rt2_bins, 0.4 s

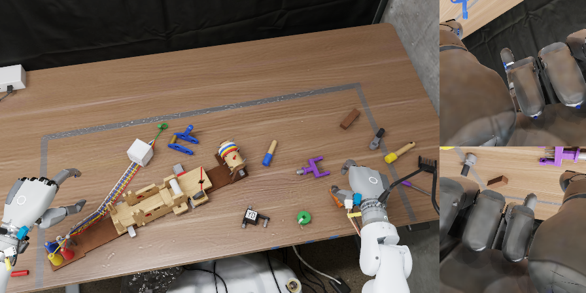R 401 -308 139, 34 3 -94, -69 69 -23, 33, tips -63 -142 233, -60 -185 234, -30 -145 134, -9 -147 131, 10 -154 122. L 468 340 224, 45 -43 -78, 85 -4 52, 54, tips -67 137 226, -66 202 227, -30 153 127, -9 155 123, 10 161 115. Camera 47 80 1131, 46 -9 -88, -19 -98 0

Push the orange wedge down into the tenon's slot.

0 115 113 106 124 149 74 164 128 128 128 128 128 128 128 128 128 128 128 128 128 128 128 128 128 128 128 128 128 102 128 128 128 128 128 128 128 128 128 128 128 128 128 128 128
